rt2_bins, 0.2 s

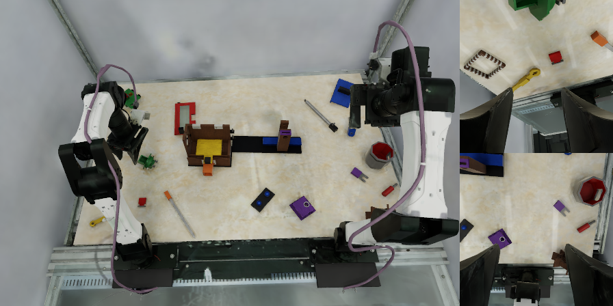R 259 -331 328, 55 0 -84, -2 -100 -1, 75. L 292 361 140, -9 -5 -99, -34 -94 8, 53. Camera -194 7 963, 51 2 -86, -2 -100 -4

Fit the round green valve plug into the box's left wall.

0 128 128 128 128 128 128 44 134 129 126 127 137 175 107
